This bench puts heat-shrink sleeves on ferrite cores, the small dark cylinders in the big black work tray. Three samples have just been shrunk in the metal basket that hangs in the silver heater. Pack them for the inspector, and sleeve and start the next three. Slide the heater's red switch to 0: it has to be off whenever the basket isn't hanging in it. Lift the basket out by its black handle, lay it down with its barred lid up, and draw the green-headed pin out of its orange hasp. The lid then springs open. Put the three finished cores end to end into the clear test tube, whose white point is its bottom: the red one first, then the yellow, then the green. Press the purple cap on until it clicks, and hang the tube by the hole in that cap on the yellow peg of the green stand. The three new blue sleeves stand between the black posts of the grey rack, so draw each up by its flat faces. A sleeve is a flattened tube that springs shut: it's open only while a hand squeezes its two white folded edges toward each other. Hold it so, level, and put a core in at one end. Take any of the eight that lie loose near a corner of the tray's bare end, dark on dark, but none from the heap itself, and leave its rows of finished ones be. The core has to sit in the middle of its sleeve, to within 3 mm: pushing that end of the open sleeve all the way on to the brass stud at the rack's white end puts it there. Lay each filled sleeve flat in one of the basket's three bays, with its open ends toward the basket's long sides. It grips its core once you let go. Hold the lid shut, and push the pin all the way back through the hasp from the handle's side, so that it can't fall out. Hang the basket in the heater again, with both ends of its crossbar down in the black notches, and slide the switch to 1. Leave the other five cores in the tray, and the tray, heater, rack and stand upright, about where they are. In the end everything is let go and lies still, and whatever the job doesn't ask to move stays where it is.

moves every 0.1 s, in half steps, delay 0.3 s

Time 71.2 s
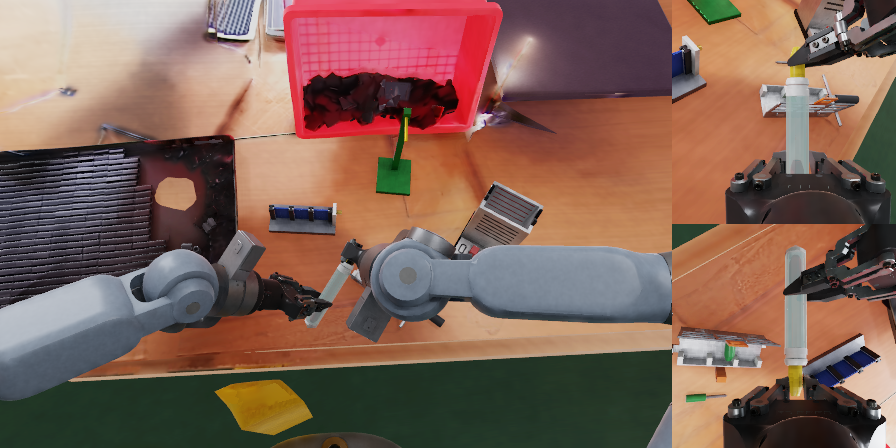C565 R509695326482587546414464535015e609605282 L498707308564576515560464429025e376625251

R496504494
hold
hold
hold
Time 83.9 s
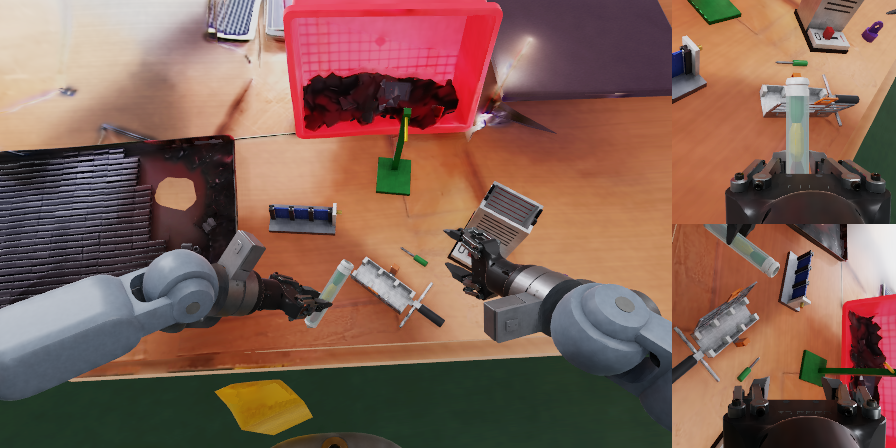C565 R550681324467571562494432573057e642610218 L498707308564576515560464429025e376625251

R561522489496530524500
R561522489496530526500e494468453
R561520491498530526500e491464459
R563524489498530524500
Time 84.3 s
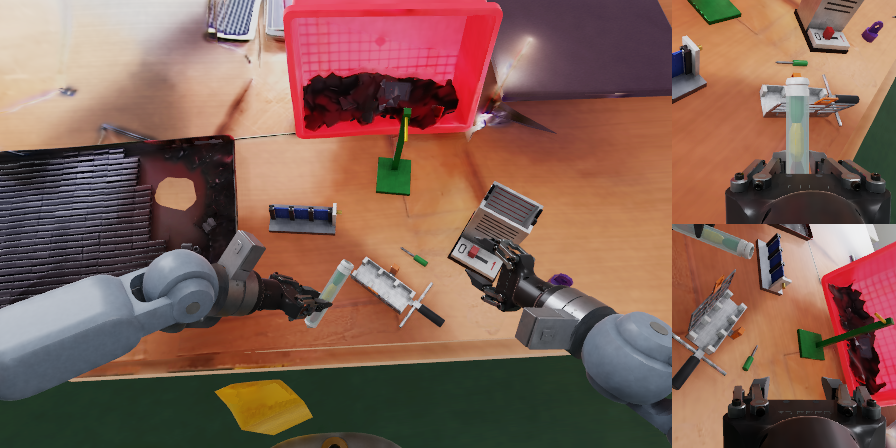C565 R560683323467566568519434573057e642607206 L498707308564576515560464429025e376625251

R561522489498528524500
R561524489496528526500
R563524491496530526500
R563528491498530524500
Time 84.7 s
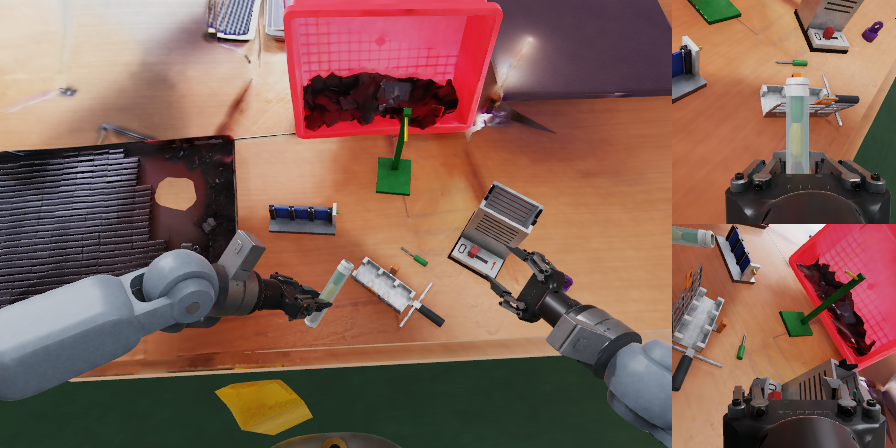C565 R571686321470560574546441566057e640602198 L498707308564576515560464429025e376625251

R561528491498530524500
R561532489496530526500
R563532491498528526500e500486504
R563536491498528524500e501488512
